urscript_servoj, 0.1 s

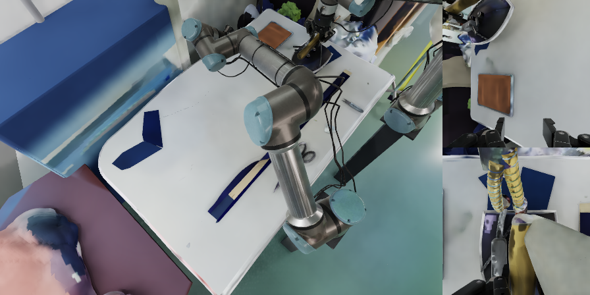R joints 80 -85 109 -114 -90 -101, 513 -267 166, 0 0 -100, -100 -1 0, 35. L joints 73 -48 64 -122 -130 -24, 764 32 205, 1 -67 -74, -2 74 -67, 51. Camera 125 715 1107, 32 -29 -90, -73 -69 -4
servoj([1.3960, -1.4772, 1.9035, -1.9975, -1.5731, -1.7544]) # right
rq_move(153) # right
servoj([1.2677, -0.8341, 1.1237, -2.1322, -2.2611, -0.4168]) # left
rq_move(107) # left

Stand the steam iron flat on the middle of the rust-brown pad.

rq_move(255) # right
servoj([1.2692, -0.8365, 1.1227, -2.1276, -2.2623, -0.4153]) # left
